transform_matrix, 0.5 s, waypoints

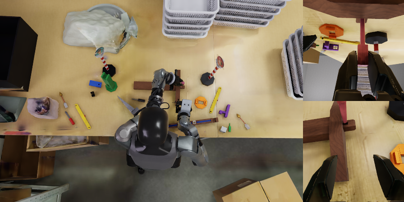R 247 -140 61, 83 0 -56, -5 -100 -7, 49. L 338 -122 99, 3 -71 -70, 100 5 -1, 13. Camera -48 9 1340, 21 2 -98, 10 -100 0
right matrix: 0.556 -0.046 0.830 0.247 -0.082 -0.997 0.000 -0.140 0.827 -0.068 -0.558 0.061; gripper: 0.049
left matrix: -0.038 0.999 0.028 0.338 0.702 0.047 -0.710 -0.122 -0.711 -0.007 -0.703 0.099; gripper: 0.013

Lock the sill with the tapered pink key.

right matrix: 0.555 -0.046 0.831 0.247 -0.082 -0.997 -0.001 -0.140 0.828 -0.068 -0.557 0.061; gripper: 0.050
left matrix: 0.000 1.000 0.027 0.337 0.711 0.019 -0.703 -0.125 -0.703 0.020 -0.711 0.102; gripper: 0.000
